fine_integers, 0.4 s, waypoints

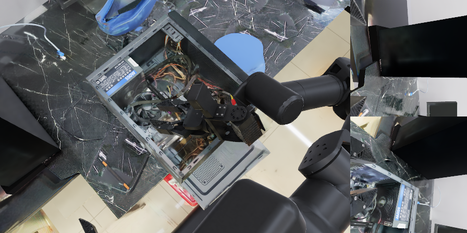R 395 -98 253, 74 42 -52, 42 -90 -12, 44. L 364 293 140, 96 -13 -25, -14 -99 -2, 108. Camera 169 47 1014, 23 -22 -95, -68 -74 0
39467,-9845,25316,-24558,-4634,-13235,4450,36431,29293,13969,24205,-1913,18742,10800

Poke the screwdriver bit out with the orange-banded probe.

35475,6833,21196,-23202,-4752,-14921,2988,36340,29364,13823,24253,-1899,18711,10800
